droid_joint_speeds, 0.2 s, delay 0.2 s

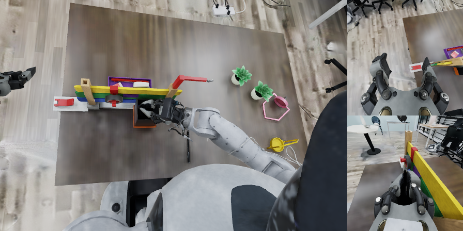R joints 116 63 -144 -102 -64 -21 9, 345 127 185, 27 95 -14, 96 -26 6, 8. L joints 148 -20 -146 -108 11 -10 -24, 435 489 269, 81 -16 -56, -19 -98 0, 86. Camera 141 208 875, 24 -26 -94, -6 -96 26

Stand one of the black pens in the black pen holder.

[-0.03, 0.04, 0.04, 0.01, -0.03, -0.03, 0.02, 1.00, 0.00, 0.00, 0.00, 0.00, 0.00, 0.00, 0.00, 0.29]
